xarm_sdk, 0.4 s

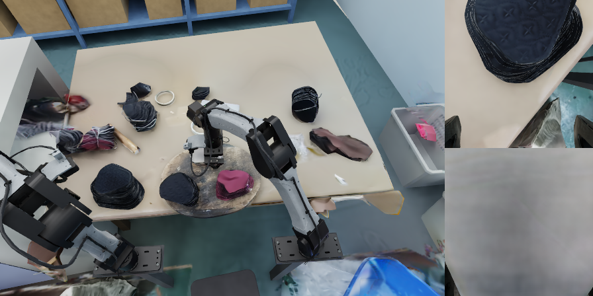R 349 -5 28, -2 -2 -100, 100 -3 -2, 97. L 189 439 152, 26 -31 -92, -77 -64 0, 84. Camera -162 -13 861, 54 -2 -84, -7 -100 -2
right.set_servo_cartesian([348.6, -5.0, 27.7, -179.1, 0.9, 88.4])
right.set_gripper_position(841)
left.set_servo_cartesian([189.0, 438.5, 151.7, -179.7, -23.6, -50.6])
left.set_gripper_position(726)

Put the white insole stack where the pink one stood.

right.set_servo_cartesian([352.6, -1.9, 30.6, -180.0, 0.3, 88.1])
right.set_gripper_position(850)
left.set_servo_cartesian([189.3, 438.5, 151.7, -179.7, -23.7, -50.6])
left.set_gripper_position(721)
